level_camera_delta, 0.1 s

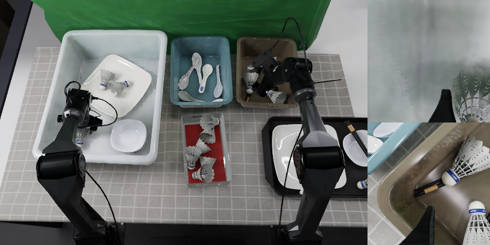R 238 875 513, -18 92 35, 74 -11 67, 77. L -415 960 381, -32 94 -8, 95 32 0, 60. Camera 1016, -4 92 39, 100 4 0

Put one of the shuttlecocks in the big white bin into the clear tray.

R532523513490506498501 L546457493514512497498
